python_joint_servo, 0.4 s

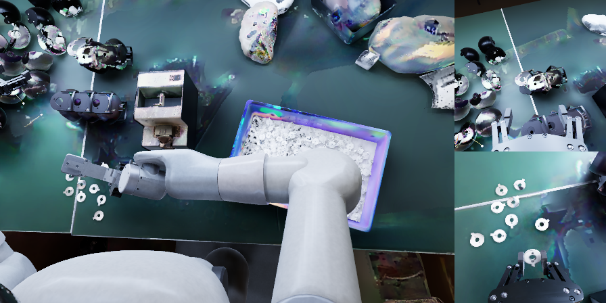R joints 49 5 -95 -91 58 39 -14, 255 244 62, 13 67 -73, 98 -18 1, 25. L joints -4 29 -32 -109 12 59 -65, 470 415 268, 79 -20 -57, -26 -97 -1, 71. Camera 147 -193 845, 22 16 -96, 3 -99 -16
right.servo_j([0.855, 0.094, -1.666, -1.595, 1.020, 0.673, -0.241])
right.gripper.move(0.025)
left.servo_j([-0.069, 0.513, -0.555, -1.902, 0.211, 1.022, -1.141])
left.gripper.move(0.071)

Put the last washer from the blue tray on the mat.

right.servo_j([0.799, -0.038, -1.705, -1.392, 0.957, 0.563, -0.200])
right.gripper.move(0.019)
